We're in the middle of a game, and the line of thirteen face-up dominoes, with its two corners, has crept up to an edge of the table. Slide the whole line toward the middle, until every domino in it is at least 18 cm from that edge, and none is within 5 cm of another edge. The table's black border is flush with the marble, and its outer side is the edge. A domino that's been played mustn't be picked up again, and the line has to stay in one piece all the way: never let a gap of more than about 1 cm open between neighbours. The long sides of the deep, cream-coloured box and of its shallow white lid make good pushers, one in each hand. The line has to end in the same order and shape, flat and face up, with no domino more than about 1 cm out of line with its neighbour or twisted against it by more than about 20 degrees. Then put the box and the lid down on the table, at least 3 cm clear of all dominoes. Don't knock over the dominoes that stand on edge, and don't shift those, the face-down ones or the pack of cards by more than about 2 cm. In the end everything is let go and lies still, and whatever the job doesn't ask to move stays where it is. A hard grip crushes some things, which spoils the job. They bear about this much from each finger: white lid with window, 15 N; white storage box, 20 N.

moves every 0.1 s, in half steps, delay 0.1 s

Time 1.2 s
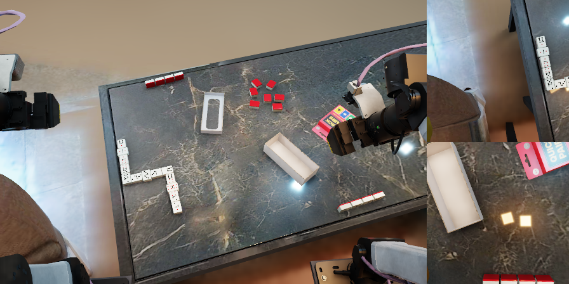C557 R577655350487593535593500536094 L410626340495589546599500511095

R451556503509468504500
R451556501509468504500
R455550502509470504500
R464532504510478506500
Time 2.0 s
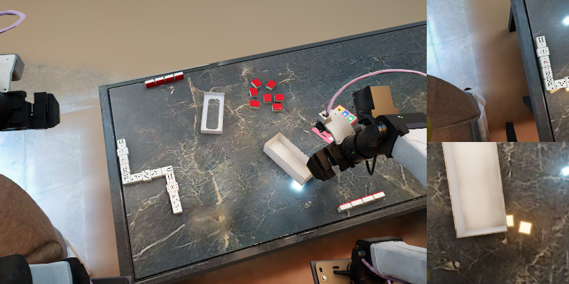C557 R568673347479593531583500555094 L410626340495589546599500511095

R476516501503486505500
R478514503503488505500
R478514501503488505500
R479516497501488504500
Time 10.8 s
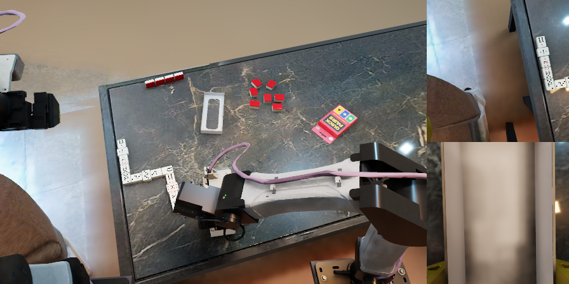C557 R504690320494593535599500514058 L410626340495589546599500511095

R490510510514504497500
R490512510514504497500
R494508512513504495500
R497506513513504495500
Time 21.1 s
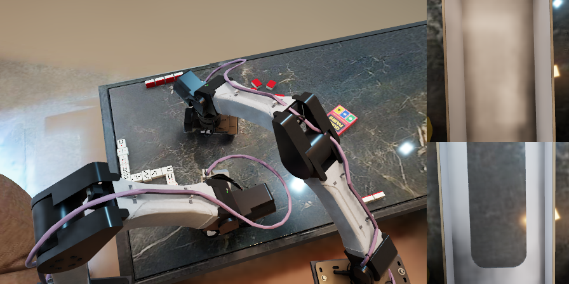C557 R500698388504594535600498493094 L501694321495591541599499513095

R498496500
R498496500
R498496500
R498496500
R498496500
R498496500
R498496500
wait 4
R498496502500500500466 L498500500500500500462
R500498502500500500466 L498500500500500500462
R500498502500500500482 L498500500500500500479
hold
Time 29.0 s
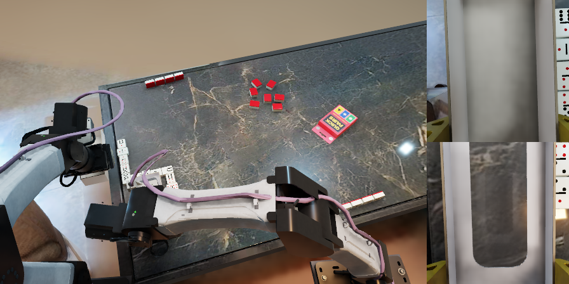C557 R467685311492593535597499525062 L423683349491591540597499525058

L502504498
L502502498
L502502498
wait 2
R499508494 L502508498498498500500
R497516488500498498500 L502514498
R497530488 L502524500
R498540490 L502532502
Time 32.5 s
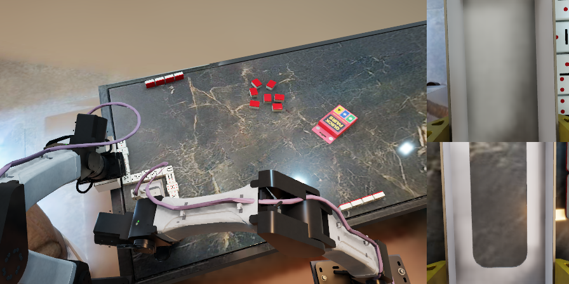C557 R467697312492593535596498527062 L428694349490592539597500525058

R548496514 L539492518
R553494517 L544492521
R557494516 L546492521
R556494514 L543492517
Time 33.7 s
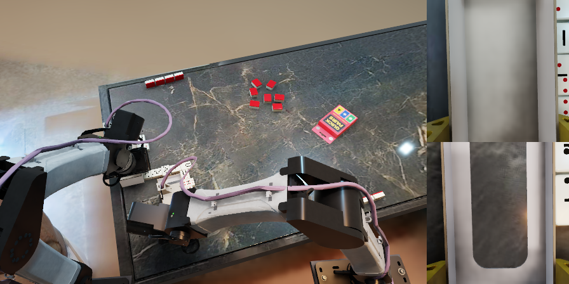C557 R480697316489592537596500528062 L443694353490591540597499526058

R533492501495500497500 L516490507
R527490500495502497500 L512490506
R522490497495502497500 L507492505
R518490498495500497500 L501492506
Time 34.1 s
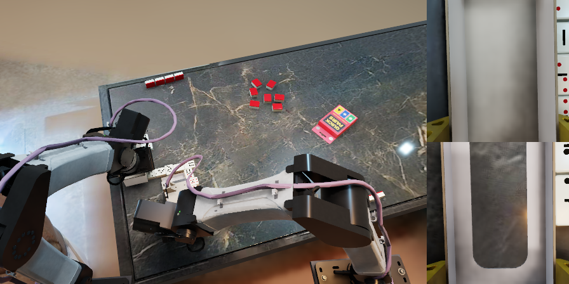C557 R482698317489592537596500528062 L445694354490591540597499526058

R518490496495500497500 L501492506
R518490496495500497500 L501492506
R518490496495502497500 L501492506
R516490497 L501492504
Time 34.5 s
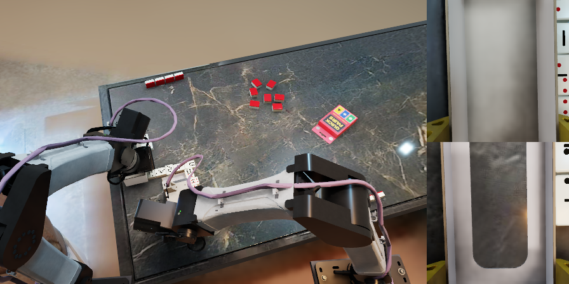C557 R483697317490593536596500528062 L445694354490591539597499526058

R509490496 L500494502
R503492497
R498492498
R494492499
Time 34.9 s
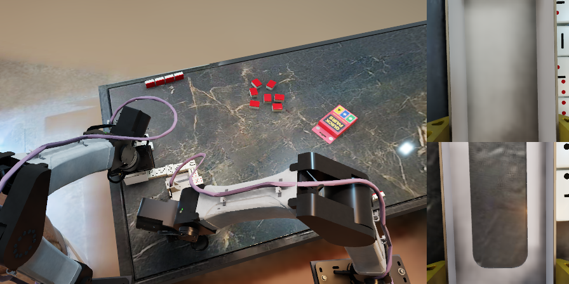C557 R485697317493594535596497527062 L445694354490592539596500526058

R492494500
R490494502
R490494502
R490494502
R492494502
R492494502
R492496502
R492496502
R492496502
R495496503
R495496503
R495496503
R494496501
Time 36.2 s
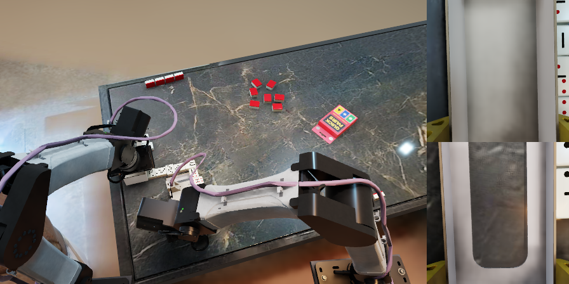C557 R486697316492594534596498527062 L445694354490592539596500526058

R496498501
R497498503
R498498502
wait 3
R505500503 L507498503
R512500506 L513498505
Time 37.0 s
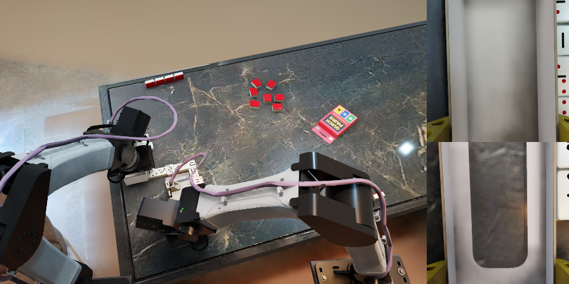C557 R485697316492594534596499527062 L445694354490592539596500526058

R524500507 L524500507
R539504510 L533502509
R556510514 L539508508
R563516515500498492500 L543514507
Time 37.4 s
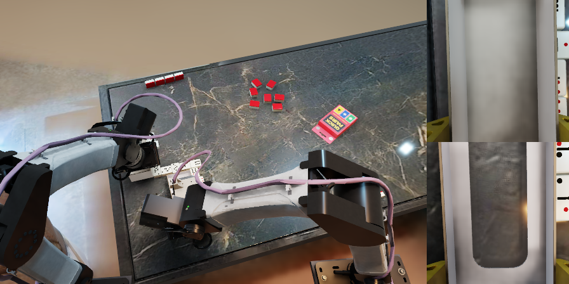C557 R487695317489593535597501526062 L450691356492591541597498525058

R565516514500496492500 L544516506495498503500
R564516512499496494500 L544516506495498503500
R560516513499494494500 L540518503493496506500
R554514511499496494500 L531518503493496506500
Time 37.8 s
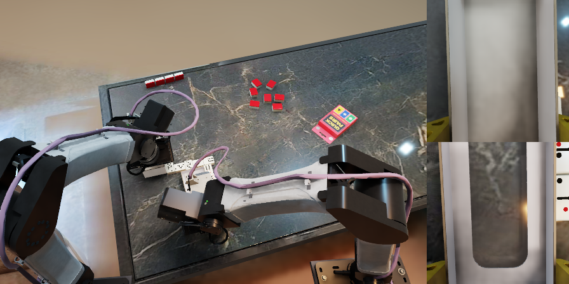C557 R496695320491593536597500525062 L459691359493591542597497524058

R544516506499494494500 L522518499493496506500
R531518501497494495500 L507520496493496506500
R529518500497494495500 L505520495493496508500
R527518500497494495500 L505520495493496508500
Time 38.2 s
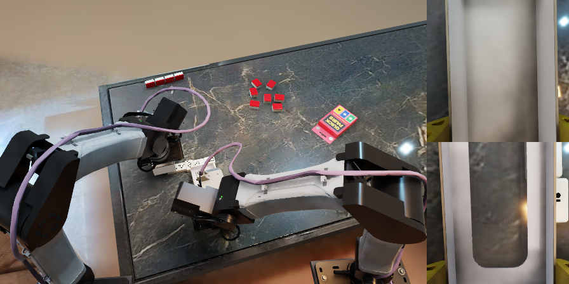C557 R501694322490593536597500525062 L464691360493591541597496524058

R532518497497496495500 L509520496495498507500
R532516497497496495500 L509520496495498505500
R528518496495496495500 L505520495493498506500
R526518496495496495500 L503520495493498506500
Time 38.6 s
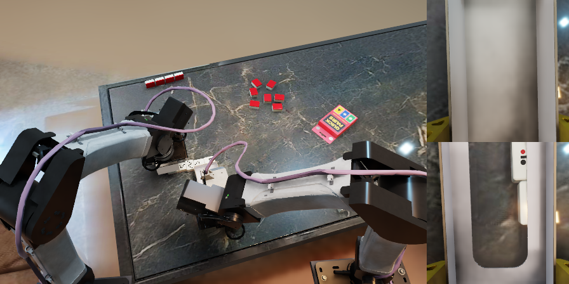C557 R503694323490593537597500525062 L466691361493591541597496525058

R526518496495496495500 L505520495493498508500
R523518495495494495500 L503520493495498507500
R519518494495494495500 L498520492495498507500
R514518491495494495500 L492520492495498505500
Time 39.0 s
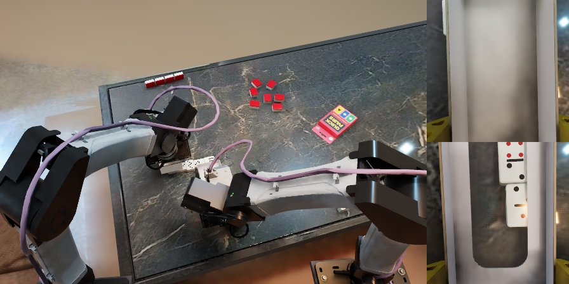C557 R505694324490592537597500525062 L468691361493591541597496525058

R514520489494496493500 L490520494493498506500
R516520488494496493500 L490520494493498508500
R512518491495496495500 L492520492493498508500
R510516492495498495500 L492520492495498505500
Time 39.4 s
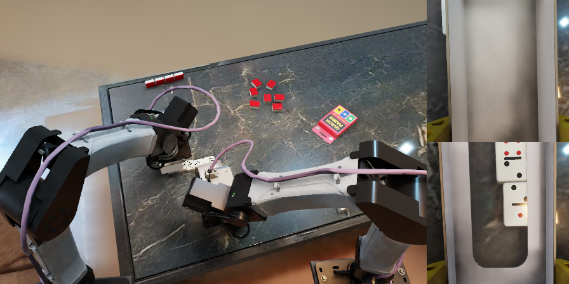C557 R506694324490592537597500526062 L468691361492591541597497525058

R510514492495498495500 L492520492495500505500
R508514492495500495500 L492518492495500503500
R508514492495500495500 L494518491495500503500
R509514494495500495500 L495518489495500503500
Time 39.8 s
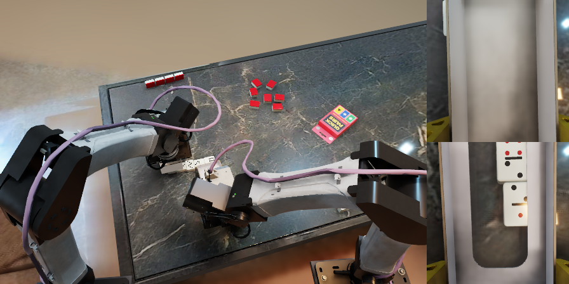C557 R506695324490592537596500527062 L468691362491590542597498525058

R509512494497500495500 L495518489494500501500
R509512494497500495500 L495518489494500501500
R509512494 L495518489492500502500
R509512494 L495518489492500502500
R507506496 L496512491492500502500
R505502497 L498506492492500502500
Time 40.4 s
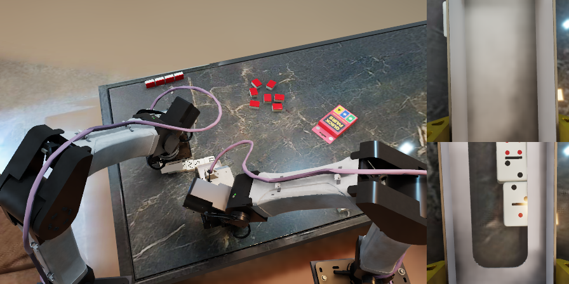C557 R506695324490592537596500527062 L468691362490590542597499526058

R502494500 L499496494494500501500
R500486500 L499486496494502499500
R500476500 L499470496
R498466502 L500454498
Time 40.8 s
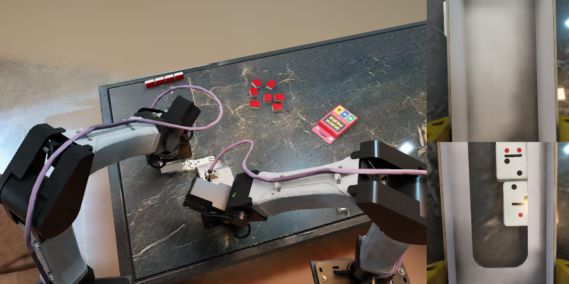C557 R506695323490593535596500527062 L468691362489591540597500526058

R495450503 L482446494
R487434505 L463444490
R465432500505500505500 L441450482503500493500
R447436493508502508500 L434460478505502495500
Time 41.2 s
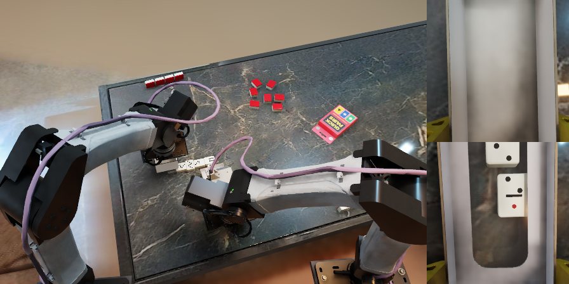C557 R508692322496595531596495528062 L464687361487592538596502527058

R448446495508502510500 L450476478503504495500
R453464490510502508500 L461484482501508496500
R461478492509504504500 L471484488503508493500
R460482495509506504500 L471480490505508493500
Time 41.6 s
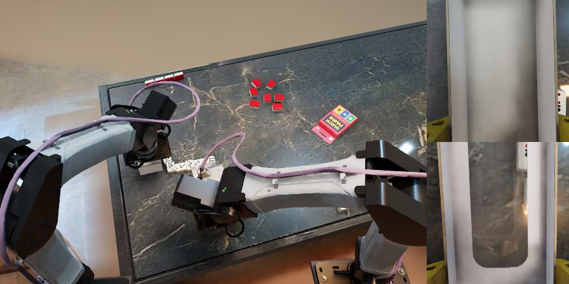C557 R503688319493595531596497529062 L454686357485592536596504529058

R456476497510506508500 L476476495508506492500
R460472503510506510500 L487476499510506492500
R464472504510504510500 L492478500508506492500
R464474506512504510500 L492478500508506492500
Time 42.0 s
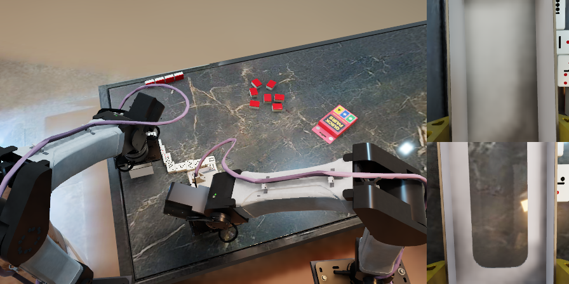C557 R500689317494595530596497528062 L450686355485592535596504529058

R464476504512504508500 L490478502508506492500
R462474504512504508500 L488478501508506492500
R462472506512504508500 L490478502510506492500
R469472509512504510500 L497478503510506492500
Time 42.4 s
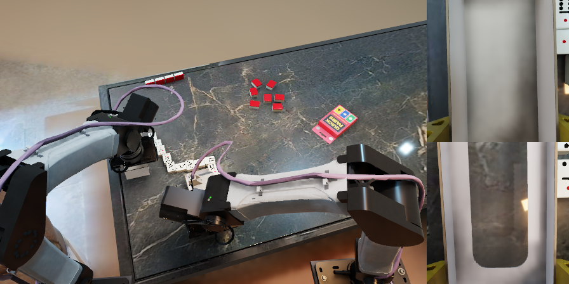C557 R498689316495595530596496528062 L447686355485593535596504528058

R474472512512504510500 L503478503508506492500
R476474512512502508500 L508478507508506492500
R476474513512502508500 L508478507508506492500
R476474513512502508500 L508478507508504492500
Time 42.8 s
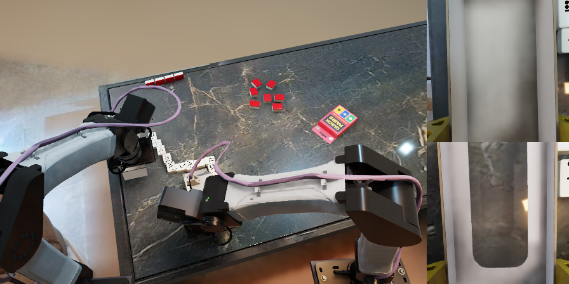C557 R497689315495595530596497528062 L446686354486593535596504528058

R480476513512502508500 L508478507510504492500
R486484509510502506500 L505480505508504492500
R493492506505502503500 L503488503505502495500
R495494503 L502496502
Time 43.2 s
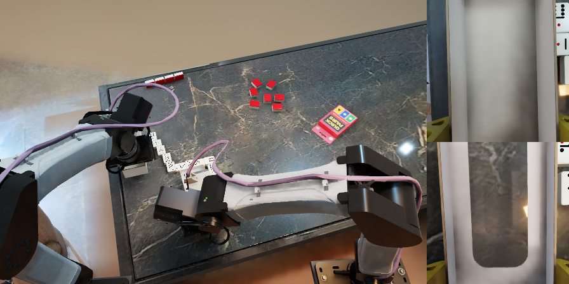C557 R495686316493594534596498527062 L447683355489592539596500526058

R495496503
hold
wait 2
R498508500498500500500 L496510501502500502500
R498516500494502499500 L493516504
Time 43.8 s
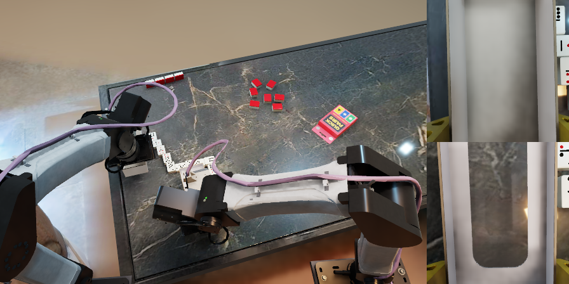C557 R495686317492593535596498526062 L447683355490592539597499526058

R498530498494502499500 L492528502
R500542498493502497500 L495532503
R501536496494500499500 L497526505
R505538495494500499500 L497528507
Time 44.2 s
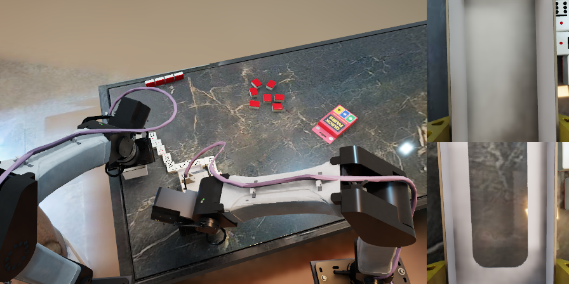C557 R493688317492593535596499526062 L446686355490591540597499526058

R509538496493500497500 L499528506
R511540495493500495500 L499528504
R510540500493500495500 L500528502
R513538501493500495500 L501524504
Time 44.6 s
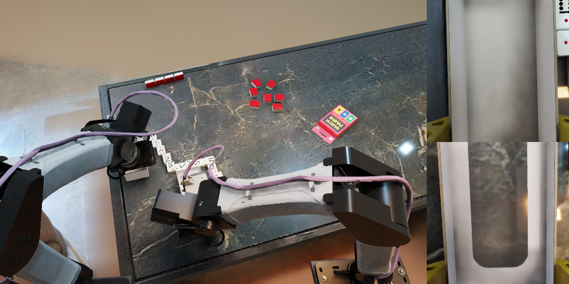C557 R492691317491593535597500526062 L446689355490591540597499526058

R513534503493500495500 L503522503
R512532506495500495500 L505522503
R512532506495498495500 L507522503
R513528503495498495500 L504518501
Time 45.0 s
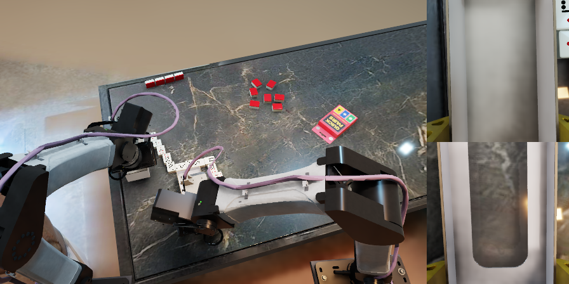C557 R492693318491593535597500525062 L447691356491591541597498526058

R515524501494498493500 L502516500
R516522498494498493500 L502512498
R516522497494496493500 L500512498
R516520497494496493500 L499512496
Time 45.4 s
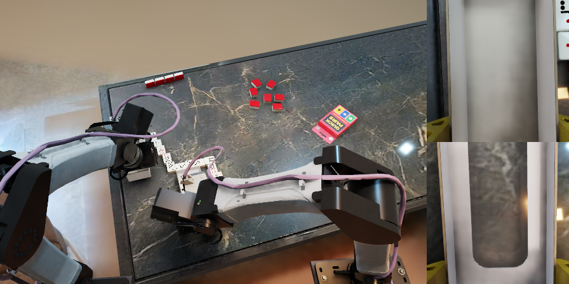C557 R492694319491593535597500525062 L447692356491591541597498526058

R516518497494496493500 L499512496
R516518497495498495500 L499510496
R511514495495498495500 L498506498
R505508497
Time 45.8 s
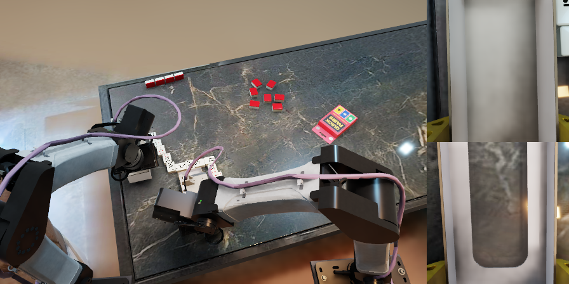C557 R493696319492594534597499526062 L447693356491591540597499526058

R500502498
hold
hold
hold
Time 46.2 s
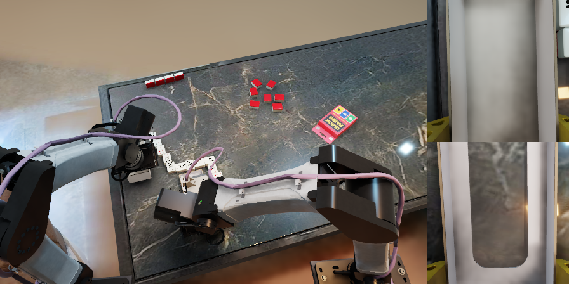C557 R494697319493594532596498526062 L447693356490591540596499526058

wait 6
R498496500
R498496500
R498496500
R498496500
R498496500
R498496500
R500498502 L504502501
R502500502 L511502502
R505502503 L520502506
R509504502 L525500509
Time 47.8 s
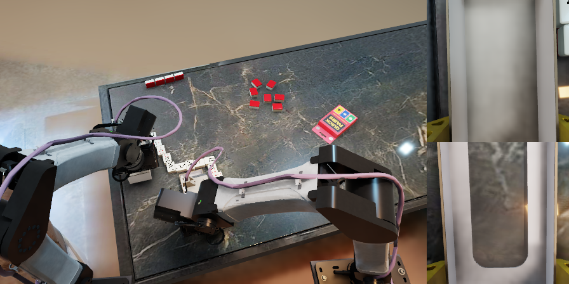C557 R494697319493594532596498526062 L448694356489591540597500526058

R513504505 L536498513
R520504506 L542496515
R528504506 L549496516
R532500507 L548496514
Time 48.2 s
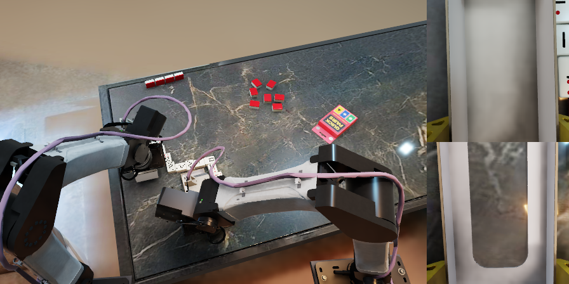C557 R495697320494594532597498526062 L453694357489591541597500526058

R541498509 L548496512
R543498507 L543496511
R536498504 L532496507
R531498503 L526496506
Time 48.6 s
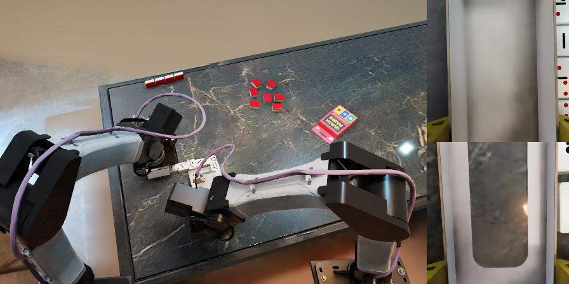C557 R500697321494594532597498525062 L460694359489590541597500525058

R527498502 L522496505
R527498502 L522496505
R525498501 L524496505
R523498501 L521496503
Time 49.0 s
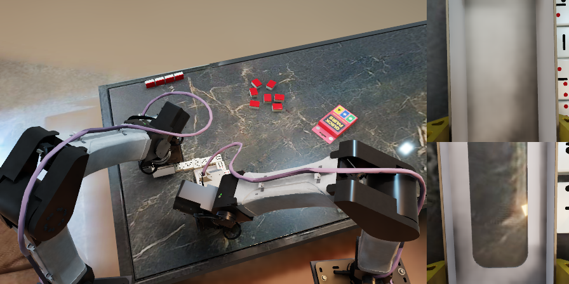C557 R503697322494594533597497525062 L463694360489590541597500526058

R523498501 L521496503
R520498500 L519496504
R516496498 L515496503
R509498496 L510496500
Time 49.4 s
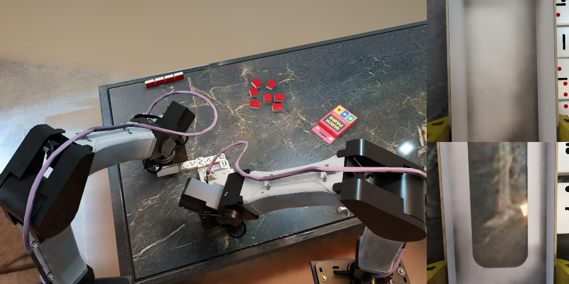C557 R506697323494594533597497525062 L465694361489590541596500526058

R507498494 L506496499
R507496494 L506496501
R507496494 L506496501
R505496497 L506496499
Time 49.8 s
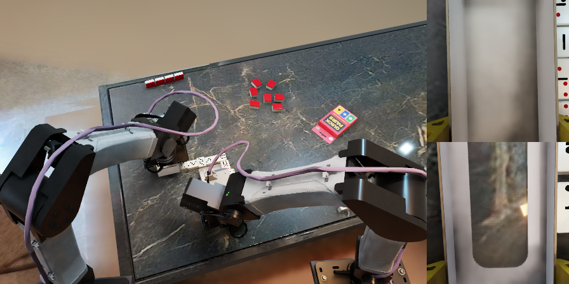C557 R506697323494594533597497525062 L466694361489590541596500527058

L504496499
L504496499
L504498501
L502498502
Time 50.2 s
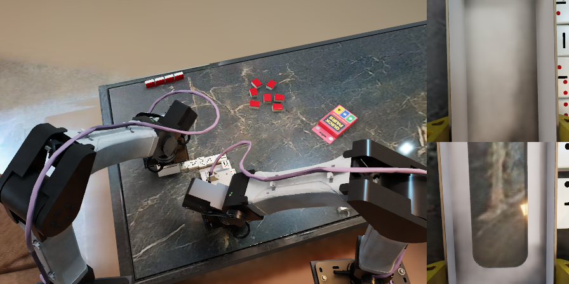C557 R507697322493595532596498526062 L466694361488591540596501527058

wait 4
R493498497 L496496499
R485494495 L491492498
R474492477 L475490491
R465488465 L462488486
R467492464 L462488486
